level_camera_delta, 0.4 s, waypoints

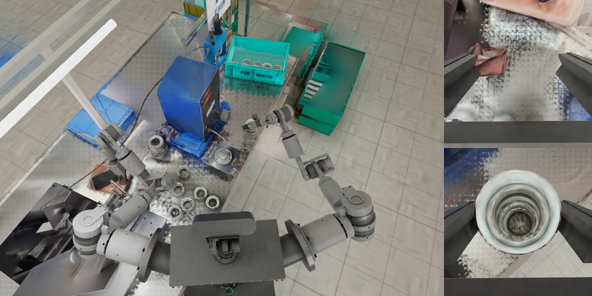R 142 1288 820, -18 87 46, 92 0 38, 69. L -509 1252 499, 1 100 -2, -5 2 100, 74. Camera 1390, -2 89 46, 100 2 0

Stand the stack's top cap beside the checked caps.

R366442372500455503494 L500500500
